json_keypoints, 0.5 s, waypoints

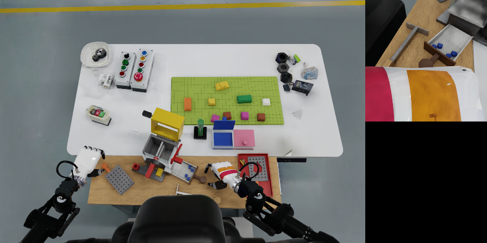R 294 -106 35, -16 79 -60, 97 24 7, 40, tips -71 108 182, -80 175 201, -69 120 145, -87 120 134, -108 124 127. L 343 322 47, 8 -41 -91, 100 -1 9, 40, tips -1 137 172, 4 200 183, 17 144 132, 32 153 122, 53 161 116. Camera 19 -29 1207, 41 2 -91, 2 -100 -2
{"right": {"points": [312.9, -200.3, 106.9, 265.3, -113.2, 33.2, 323.0, -98.6, 37.3], "thumb": [-71.3, 107.6, 181.5], "index": [-80.2, 174.9, 200.8], "middle": [-69.2, 119.9, 144.6], "ring": [-87.2, 119.6, 134.3], "little": [-108.0, 124.3, 126.6]}, "left": {"points": [333.5, 370.4, 156.3, 373.2, 321.2, 50.0, 313.3, 321.9, 44.3], "thumb": [-0.9, 136.6, 172.0], "index": [3.7, 199.7, 183.3], "middle": [16.6, 143.7, 131.8], "ring": [32.3, 152.7, 122.4], "little": [53.1, 161.3, 116.1]}}

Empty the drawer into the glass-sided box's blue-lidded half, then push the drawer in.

{"right": {"points": [310.2, -187.2, 97.3, 259.4, -101.0, 23.3, 323.1, -84.8, 27.8], "thumb": [-71.3, 108.1, 181.5]}, "left": {"points": [333.4, 370.2, 156.3, 375.5, 321.0, 50.2, 310.9, 321.8, 44.0], "thumb": [-0.9, 137.2, 171.9], "index": [3.8, 199.3, 183.3], "ring": [32.3, 152.7, 122.3]}}
